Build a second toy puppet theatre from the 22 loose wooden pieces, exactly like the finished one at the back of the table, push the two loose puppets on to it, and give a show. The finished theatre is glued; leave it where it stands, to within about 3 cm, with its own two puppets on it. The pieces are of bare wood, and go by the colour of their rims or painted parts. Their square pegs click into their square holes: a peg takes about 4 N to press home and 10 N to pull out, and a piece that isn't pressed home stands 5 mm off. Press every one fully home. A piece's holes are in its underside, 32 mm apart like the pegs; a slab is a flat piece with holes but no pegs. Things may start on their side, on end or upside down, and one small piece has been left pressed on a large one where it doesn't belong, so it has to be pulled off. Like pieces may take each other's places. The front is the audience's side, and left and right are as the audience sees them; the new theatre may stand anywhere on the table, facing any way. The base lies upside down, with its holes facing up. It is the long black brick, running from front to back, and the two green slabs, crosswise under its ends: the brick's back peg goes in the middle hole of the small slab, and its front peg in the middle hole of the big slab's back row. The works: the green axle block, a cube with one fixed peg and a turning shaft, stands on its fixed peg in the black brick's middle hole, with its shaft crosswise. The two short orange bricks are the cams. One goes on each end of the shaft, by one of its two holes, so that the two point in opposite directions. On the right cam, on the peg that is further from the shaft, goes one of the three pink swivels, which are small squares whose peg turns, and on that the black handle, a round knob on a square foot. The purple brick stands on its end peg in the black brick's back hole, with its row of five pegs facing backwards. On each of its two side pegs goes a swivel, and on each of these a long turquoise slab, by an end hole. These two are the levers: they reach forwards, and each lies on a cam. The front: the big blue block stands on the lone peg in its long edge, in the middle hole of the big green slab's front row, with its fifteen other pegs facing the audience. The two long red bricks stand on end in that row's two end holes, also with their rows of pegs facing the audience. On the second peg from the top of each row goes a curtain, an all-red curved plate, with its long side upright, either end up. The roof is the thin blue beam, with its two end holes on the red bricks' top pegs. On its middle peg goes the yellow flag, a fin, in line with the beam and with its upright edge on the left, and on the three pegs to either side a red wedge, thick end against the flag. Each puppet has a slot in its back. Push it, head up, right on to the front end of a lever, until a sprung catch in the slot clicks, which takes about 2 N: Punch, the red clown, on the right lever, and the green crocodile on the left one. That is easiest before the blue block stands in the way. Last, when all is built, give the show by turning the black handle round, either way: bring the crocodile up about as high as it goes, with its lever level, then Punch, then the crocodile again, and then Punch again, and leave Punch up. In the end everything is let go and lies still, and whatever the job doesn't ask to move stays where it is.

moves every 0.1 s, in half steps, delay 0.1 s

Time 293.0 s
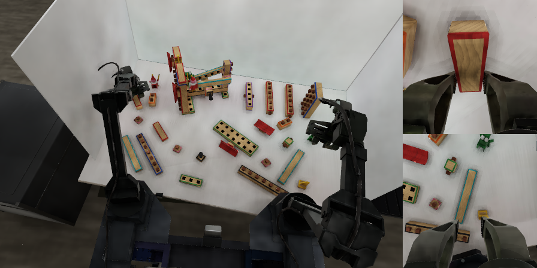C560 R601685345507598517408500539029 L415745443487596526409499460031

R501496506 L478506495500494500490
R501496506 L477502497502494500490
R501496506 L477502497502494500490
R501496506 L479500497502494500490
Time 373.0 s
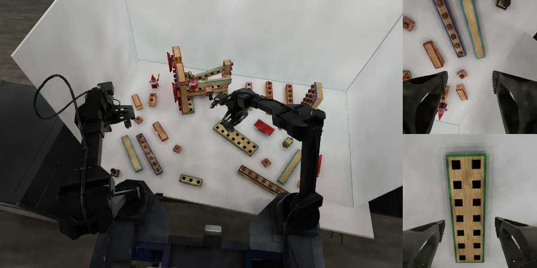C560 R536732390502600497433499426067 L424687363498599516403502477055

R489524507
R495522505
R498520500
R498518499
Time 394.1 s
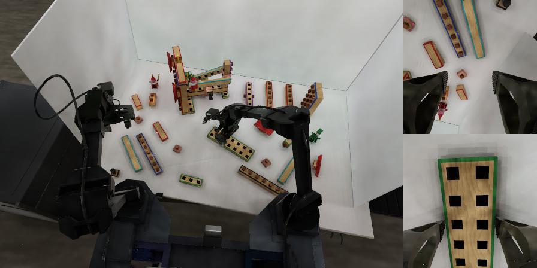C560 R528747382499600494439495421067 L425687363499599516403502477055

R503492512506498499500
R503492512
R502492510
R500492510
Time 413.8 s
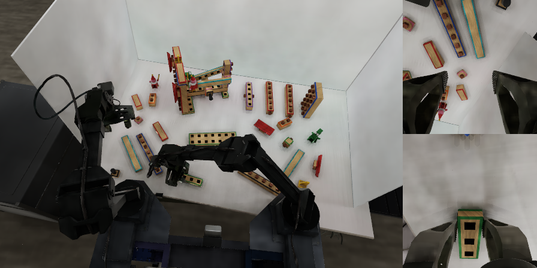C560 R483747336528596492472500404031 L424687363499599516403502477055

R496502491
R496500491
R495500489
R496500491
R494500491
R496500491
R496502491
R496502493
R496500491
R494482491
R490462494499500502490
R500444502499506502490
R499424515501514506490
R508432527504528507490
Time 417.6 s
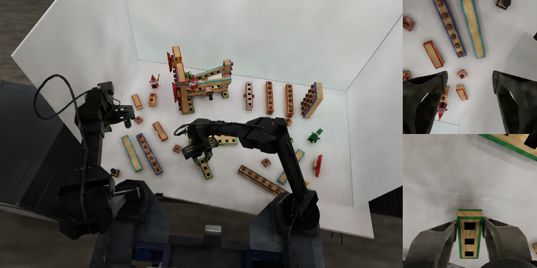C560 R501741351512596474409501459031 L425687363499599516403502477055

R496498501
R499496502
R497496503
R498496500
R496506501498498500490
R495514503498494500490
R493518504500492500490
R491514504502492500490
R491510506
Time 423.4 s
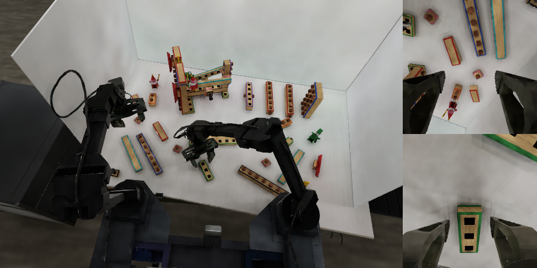C560 R502744351516595473410502456054 L436689371508598516405513472061

R496468519503500505500 L522500515501498496500
R501468522505502505500 L526500516501496494500
R506466527506504507500 L533502517500496492500
R507466523505504505500 L533502517498496492500
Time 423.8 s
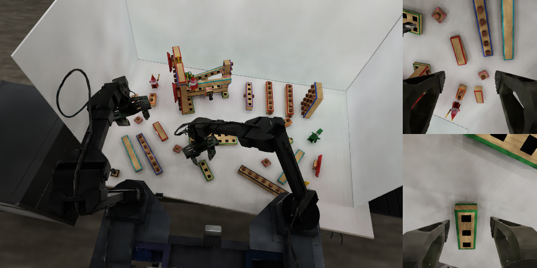C560 R503742353514595473410501457054 L440690373511598516406516471061

R513468520503504503500 L533502517498498492500
R516470517 L533502517499498494500
R516470517503502503500 L533502517501496494500
R512472518503502505500 L532502515501498494500
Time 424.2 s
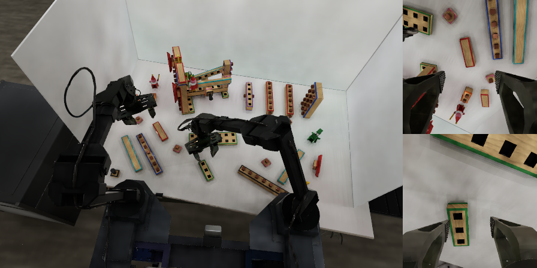C560 R505739355513596474408501460054 L446691375515598515407519468061

R515470519505504505500 L530502514499496494500
R517468519505504505500 L532502515499496494500
R518468523505504505500 L536502514499498494500
R517468521505502505500 L536502512498498492500
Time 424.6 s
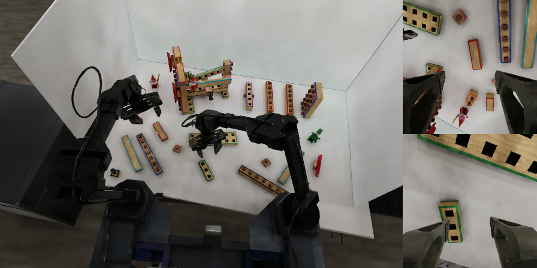C560 R509736358511596474407500462054 L451692377518597514409522466061

R520468522505504503500 L536502512498496492500
R518468523505504505500 L534500513499496494500
R521470522505504503500 L536502512499498494500
R519470518505502503500 L533500511499498494500
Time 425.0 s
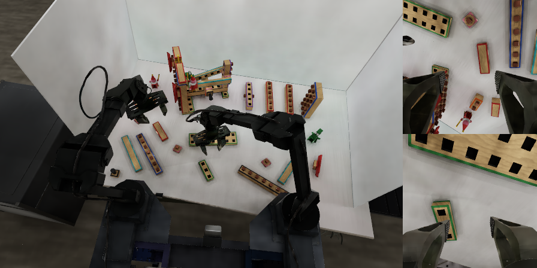C560 R512732361509597476406500465054 L457693379521597512410525463061

R520470516505502503500 L531502509499496494500
R520470516505502505500 L535502508499496494500
R520470516505504505500 L539502507499498494500
R523468519505504503500 L537502508499496494500
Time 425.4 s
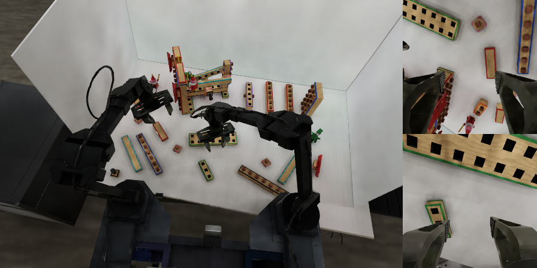C560 R516729363507597477405499468054 L462695379524596511412527461061

R524470517505504503500 L534502506497496495500
R524470517505504503500 L537502508497498495500
R524472517505504505500 L536502506497498495500
R520474516505502503500 L534502506499498494500
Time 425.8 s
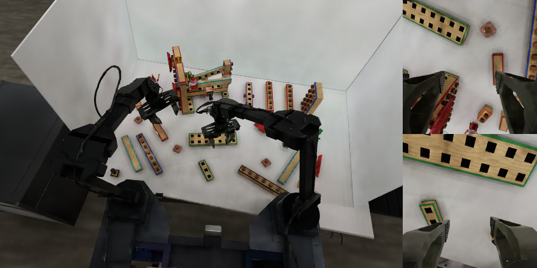C560 R520726366505597478404499471054 L468696380527596509414528458061

R520472516505504503500 L532502505499496494500
R524472513505504503500 L531502503497496495500
R526472513505504503500 L535504500495496495500
R528472514505504503500 L538502504497496495500
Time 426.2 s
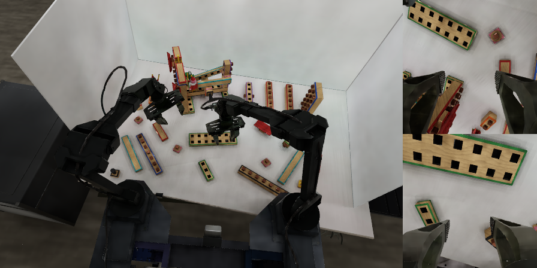C560 R524723367504598479403498474054 L473697380530595507416530455061

R526472514507502503500 L536502504497498495500
R527472512505504503500 L535502502497496495500
R526472513505504503500 L537502502497496495500
R523476511505504503500 L533502501497496495500
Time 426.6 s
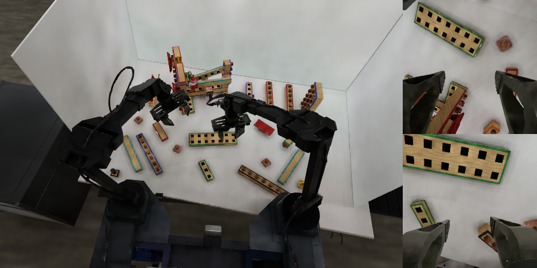C560 R529720369502598481403498477054 L479699380532595505418530452061

R523476509505504503500 L533502501497496495500
R525474509505502503500 L533504501497496497500
R527474510507504503500 L536504498497496497500
R530476507506504501500 L536504496495498495500
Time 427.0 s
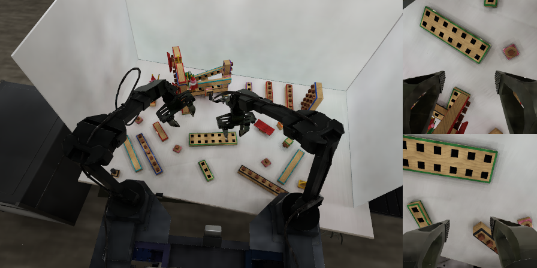C560 R533717371500599483402497480054 L484701380534594503420531449061

R529474510506504501500 L536502498495498495500
R529474508505504503500 L536504496495496495500
R529476508505504503500 L536502498497496495500
R529478508504504501500 L533500499497496497500
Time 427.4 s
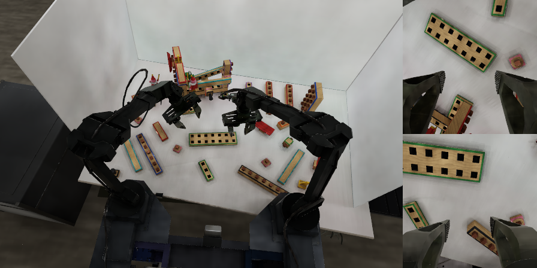C560 R538714372499599485401497483054 L490702379536593501422531446061

R526478506504504501500 L532500497497498497500
R526478504504504501500 L535502492497498497500
R528478504506504501500 L535502492495496497500
R530478503507504503500 L536502494495496497500
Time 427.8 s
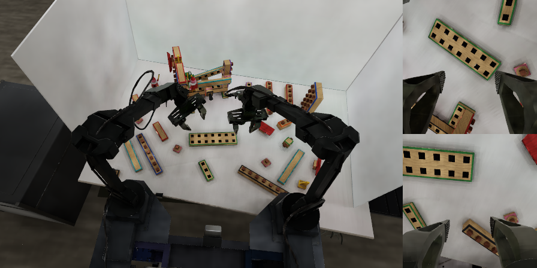C560 R543711372498599487401497487054 L495704378537593499423530443061

R530478505507504503500 L536502494495496495500
R530476505506506501500 L536504494495496495500
R532478505504506501500 L535504492495496497500
R528482504 L534500494497496497500
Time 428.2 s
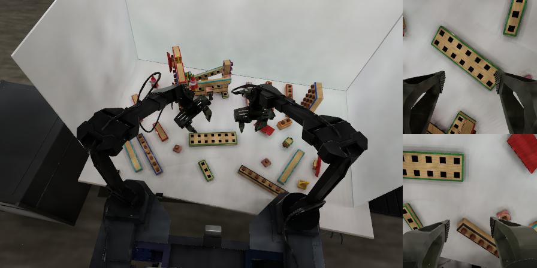C560 R548708373497599489401496490054 L501706376539592496425529440061

R527482502504504501500 L533500490497498497500
R527482500506504501500 L533502490497496497500
R530480497506504501500 L534506488495496497500
R531480499506504501500 L535504490495496497500
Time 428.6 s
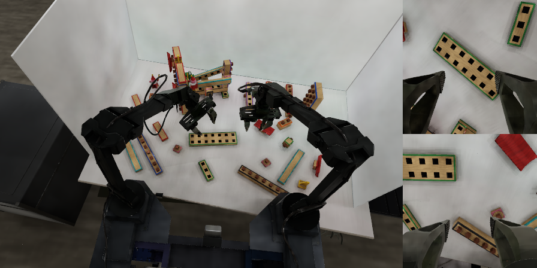C560 R552706372497600491400496494054 L506708374540592494427528437061

R531480501504506501500 L534502488495496497500
R533482499504506501500 L535502490495496497500
R531482499504506499500 L535502490495496497500
R529484499504504499500 L530502489495496497500
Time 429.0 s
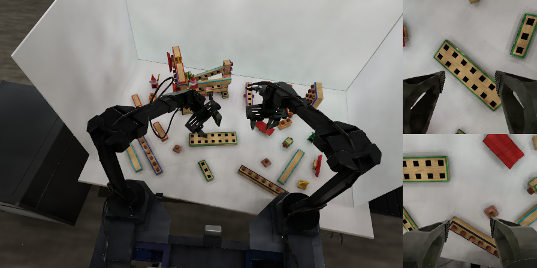C560 R558703372496600494400496498054 L511710372540591492429526434061

R528484498504504499500 L530502489495496497500
R529486493504504499500 L530502489495496497500
R532484495506504501500 L533502484495496497500
R531484493504504499500 L533504484495496497500
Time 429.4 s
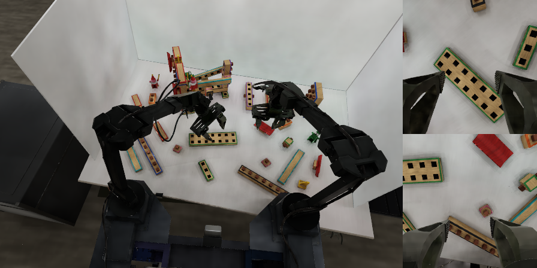C560 R562701371496600496400496501054 L516711370541590490431524432061

R532484495504506499500 L533504484495496497500
R530484495504506499500 L531504483493496497500
R531484493504506499500 L531504483493496497500
R528484496506504501500 L531500484
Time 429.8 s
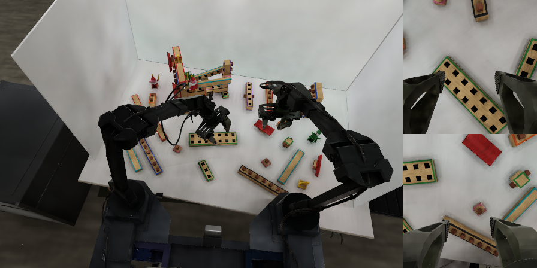C560 R568698370496600498400496505054 L521714367542590487433521429061

R531488491504504499500 L529502483496498499500
R528488489504506499500 L529502485496496499500
R528488489504506499500 L528502481494496499500
R528488489504506499500 L528502481493496497500
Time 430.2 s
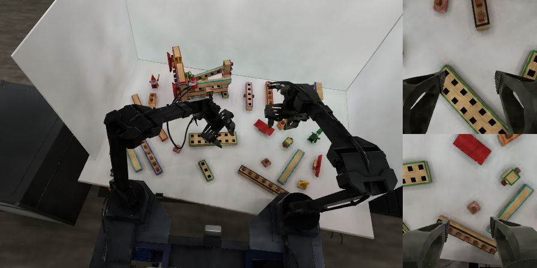C560 R572696368496600501400496509054 L525716364542589485435519427061

R530488489504506499500 L530502481493496497500
R530488489504506499500 L530502481493496497500
R530488487504506499500 L530502481494496499500
R526488490 L528502481496496499500
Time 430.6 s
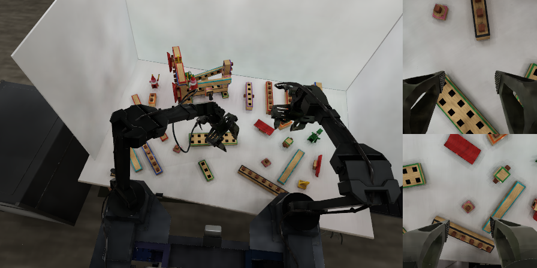C560 R577694366497600504401496513054 L529718361543589482437515424061

R526490488503504497500 L528502479496496499500
R525492484503506497500 L528502477496496499500
R529490483504508499500 L528502477494496499500
R529492485504508499500 L527504475494496499500
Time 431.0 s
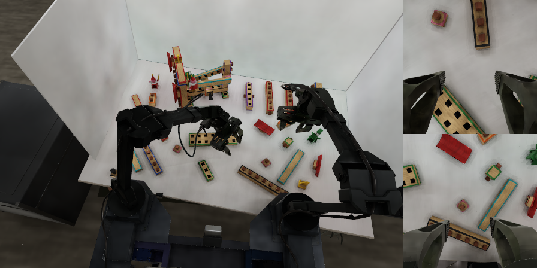C560 R582692363498600506401497516054 L533720357543588481439512422061

R529492483502508500500 L528502477496496499500
R527492483501506498500 L526504478494496499500
R527492483501506498500 L526504478494496499500
R525492486504506499500 L526500481496496499500
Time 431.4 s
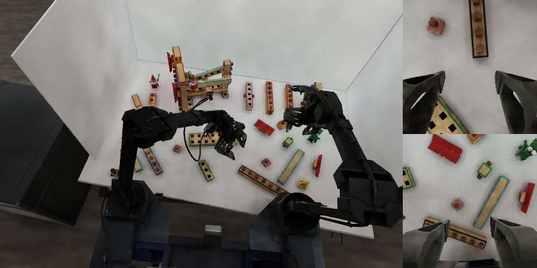C560 R586690360499600508402497521054 L537722353542588478441509420061

R525494482501506498500 L524504478494496499500
R525494482503506497500 L526502478496496499500
R524494480503506497500 L526502478496496499500
R524496480501506498500 L525504476494496499500
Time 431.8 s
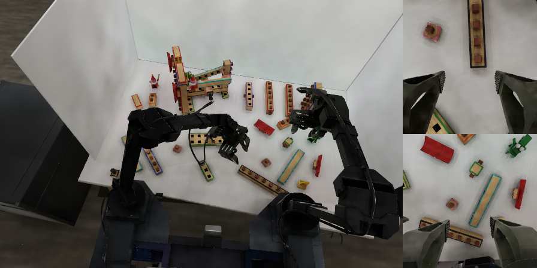C560 R590688357501599511403498526054 L541725350542588477443506418061

R523498482501506498500 L524502478494496499500
R520498481500506498500 L522500479494496499500
R519496485501504498500 L520498481
R517498486501504498500 L519498483498498499500
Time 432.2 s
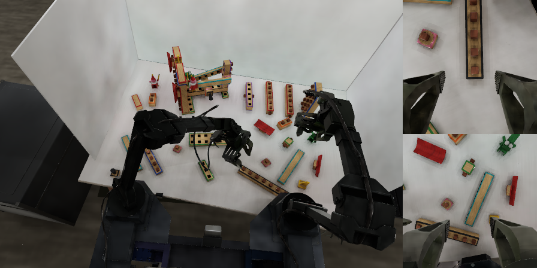C560 R594687354503599513404499530054 L544727346542587474444502417061

R516500488 L517498484496496499500
R514500489500504500500 L514496489
R514502491 L512498491
R512502491500504500500 L512498489
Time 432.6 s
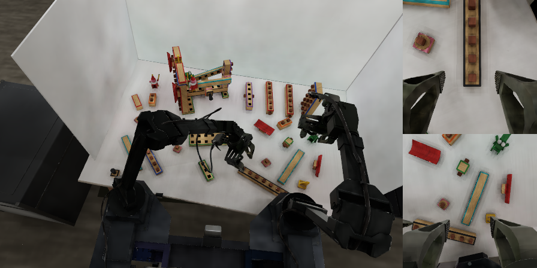C560 R596686351504599514405499532054 L546729344542587474446501416061

R506502490 L515498492
R506502492500502500500 L512498491
R508502492 L510498491
R509502494498502500500 L509498494
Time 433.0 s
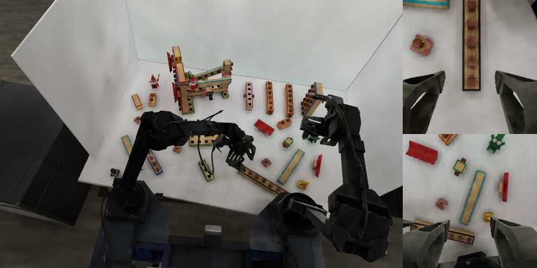C560 R598686349505599515406499534054 L547730343542587474446500416061

R509500494500502498500 L510498491
R509502494 L510498491
R506502492500502500500 L512498491
R508504492 L510498491498500499500
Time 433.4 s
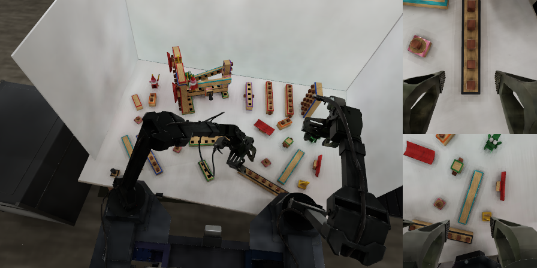C560 R599686348506599516406500535054 L548732342542587474446500416061

R509502494498504500500 L513496493
R509504494 L509498494
R507502494500502498500 L511496493
R507502494 L510494491
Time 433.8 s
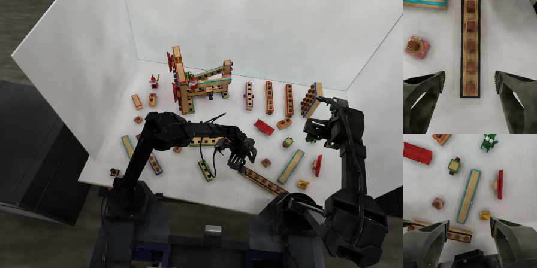C560 R600685346506598516407500537054 L549733341542587473446499416061

R503504497 L507492494
R504506501 L507488496
R505504503 L506490499
R503504503 L506488499
R503504503 L505490497
R502506501 L508486498
R502504501 L504488499
R503504503 L506488499
R503504503 L505488497
R503502503 L505488497
R505504503 L505488497
R503504503 L506488499
R502506501 L503488497
R503504503 L505488497
R503504503 L503488497
R503504503 L504488499
R502504501 L505488497
R502504501 L503488497
R503504503 L506486499
R503504503 L505488497
R502504501 L506488499
R502506501 L504488499
R503504503 L504488499
R503504503 L504488499
R503504503 L504488499
R503504503 L507496488
R503502503 L515500486498502499500
R502504501 L513504485
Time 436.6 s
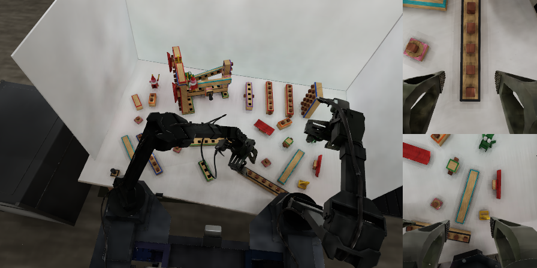C560 R600685346507598517407500537054 L550734340542587473446499416061

R502506501 L511508485
R502504501 L512508491
R503504503 L514510489
R503504503 L510506491
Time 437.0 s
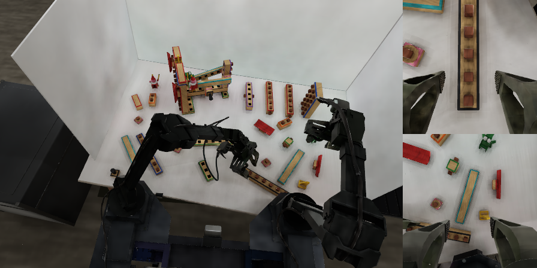C560 R600685346507598517407500537054 L551737339541586471446498416061

R502504501 L509504494
R503504503 L509504496
R503504503 L511506493
R502504501 L510506491
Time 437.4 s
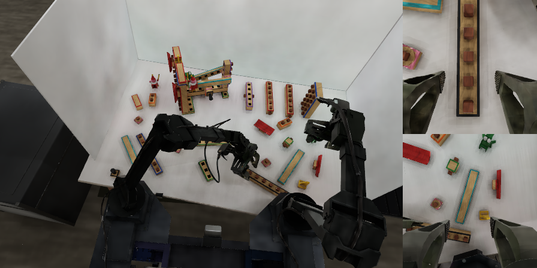C560 R600685346507598517407500537054 L552739338541586471446498416061

R502504501 L508504492
R503504503 L509502494
R502504501 L509502494
R503504503 L509504494
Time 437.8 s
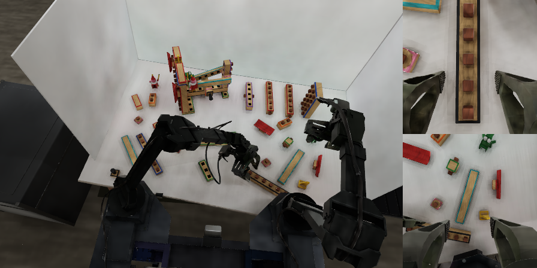C560 R600685346507598517407500537054 L553741337541586471446498416061

R503502503 L509500496
R503504503 L509502494
R503504503 L510500491
R503504503 L507498494
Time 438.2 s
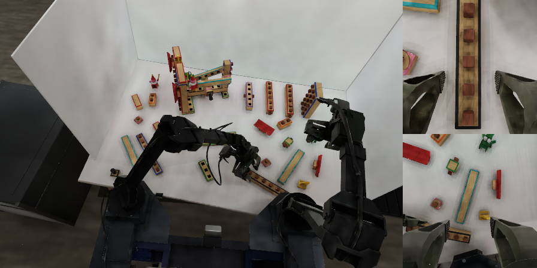C560 R600685346507598517407500537054 L554742337541586471446498416061

R503504503 L507498496
R503504503 L507502496
R503502503 L507504494
R502502501 L507500494
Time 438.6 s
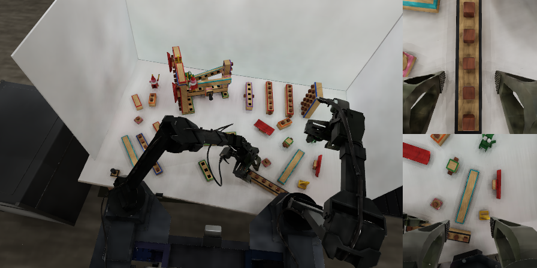C560 R600685346507598517407500537054 L555744336541586471446498416061

R502502501 L505496497
R500504502 L503492497
L503492497
L503492495
L503494497
R503502503 L504492499
L504490499
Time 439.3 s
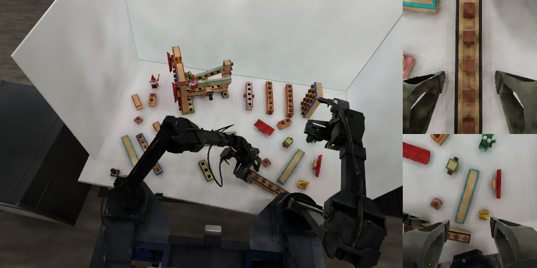C560 R600686346507598516407500537054 L555744336541586471446498416061

L503494495
L503494495
L503494495
L503492497
L503494495
L505492497
L503492497
L503494495
L503494495
L503490497
L501494498
L503492497
L501494496
L503492497
L501494496
L504492499
L501494498
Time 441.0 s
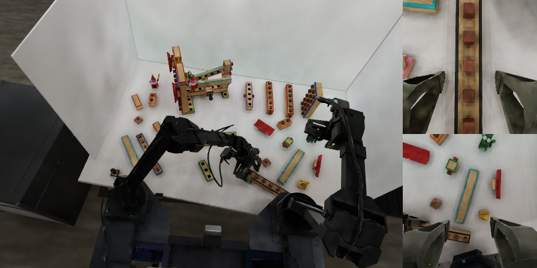C560 R600686346507598516407500537054 L555744336541586471446498416061

L504490499
L504492499501500498460
L503492497500500498460
L501492498500502498460
L501492498500502500470
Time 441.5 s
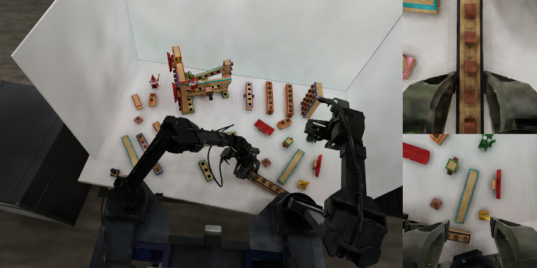C560 R600686346507598516407500537054 L555744336542586472446498416031

L501494496500502500470
L503492497500500500470
L501494498
L501494496
